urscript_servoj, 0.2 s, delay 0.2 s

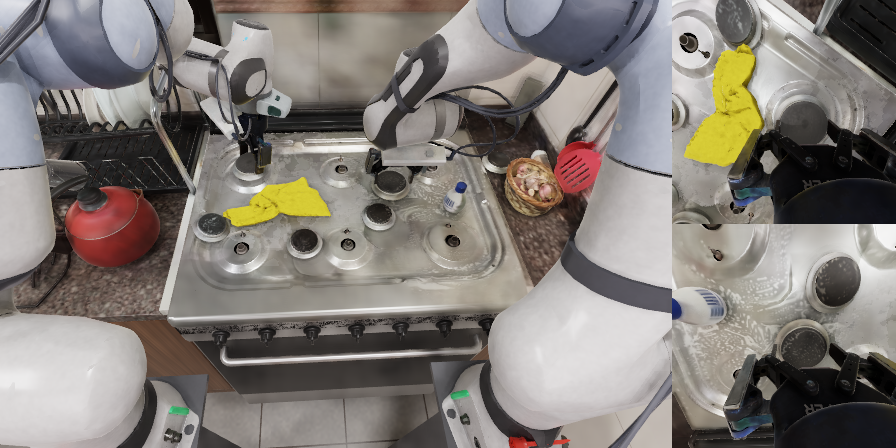R joints 6 27 4 -127 -3 153 12, 534 -200 24, -2 1 -100, 0 100 1, 88. L joints -6 40 -9 -100 16 129 31, 604 168 31, -12 15 -98, 82 57 -2, 79. Camera -107 2 719, 59 -5 -80, -6 -100 3
servoj([0.1073, 0.4648, 0.0701, -2.2154, -0.0528, 2.6711, 0.2179]) # right
rq_move(1) # right
servoj([-0.1047, 0.6926, -0.1636, -1.7451, 0.2828, 2.2581, 0.5326]) # left
rq_move(27) # left

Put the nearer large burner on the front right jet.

servoj([0.1186, 0.4852, 0.0613, -2.2106, -0.0638, 2.7008, 0.2319]) # right
rq_move(0) # right
servoj([-0.1107, 0.7234, -0.1517, -1.7407, 0.2948, 2.2841, 0.5174]) # left
rq_move(144) # left
